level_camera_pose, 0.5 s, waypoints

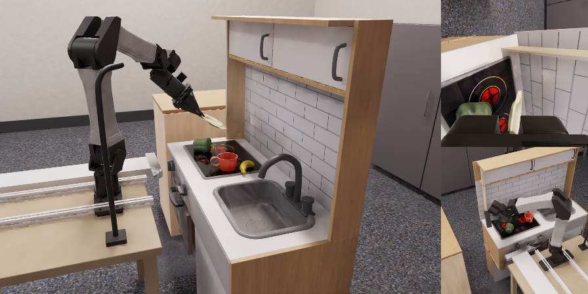R -62 309 1098, 72 69 10, 69 -72 6, 2. Camera 491, 0 36 93, 100 0 0
R485577524572569510569428506002

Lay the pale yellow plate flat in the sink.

R499580475562579504579438504000
